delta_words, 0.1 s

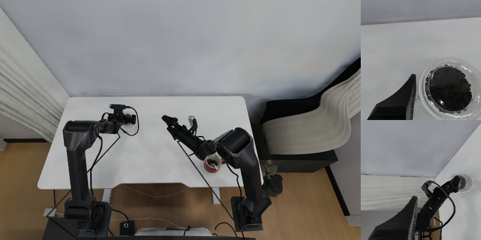R -53 798 464, -72 14 68, 17 98 -2, 92. L -310 957 603, 5 69 73, 100 0 -6, 98. Camera 1059, 1 86 52, 100 -1 0

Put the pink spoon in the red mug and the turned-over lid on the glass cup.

R tipaway 0 open 1 L left 1 up 30 near 13 tipaway 0 open 2
